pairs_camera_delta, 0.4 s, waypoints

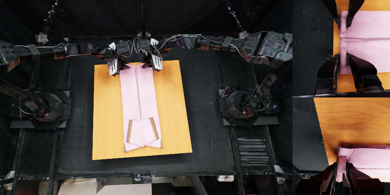R -15 -161 816, -63 29 72, 12 95 -29, 12. L -96 -157 812, 62 15 77, 13 95 -29, 12. Camera 840, 1 -30 -95

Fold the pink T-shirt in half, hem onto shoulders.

R: position x=+4 y=-6 z=-37 rotation rx=+7.1 ry=-0.1 rz=-0.3 grip=-12 | L: position x=+0 y=+0 z=-36 rotation rx=+7.0 ry=-1.3 rz=+2.0 grip=-12
